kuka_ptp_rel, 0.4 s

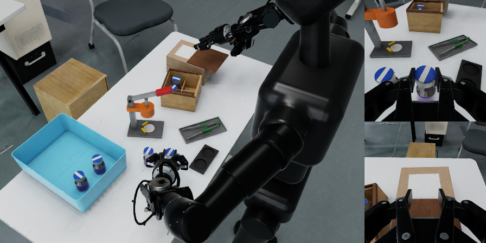R joints 60 -59 2 87 104 -4 22, 506 -372 160, 79 0 -62, 0 -100 0, 48. L joints -37 52 -11 -88 -57 -16 25, 334 152 99, 37 -81 -46, -91 -42 0, 35. Camera -55 756 1068, 33 -58 -75, -86 -50 1

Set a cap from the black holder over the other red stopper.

L: PTP_REL {A1 0.09, A2 -0.15, A3 0.03, A4 0.34, A5 0.05, A6 -0.23, A7 0.11}
L: GRIP(0.0)
